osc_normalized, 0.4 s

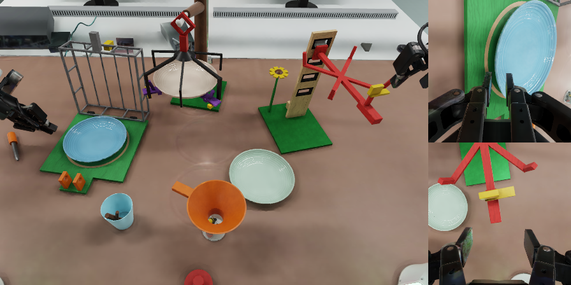R 309 -413 393, 26 4 -97, 7 -100 -2, 58. L 473 487 78, 3 -68 -74, -5 -74 68, 17. Camera -134 6 728, 65 -4 -76, -2 -100 3

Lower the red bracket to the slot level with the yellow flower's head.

[0.054, 0.033, -0.151, -0.011, -0.015, 0.104, -0.37, 0.000, 0.000, -0.002, 0.000, 0.000, 0.000, 0.62]
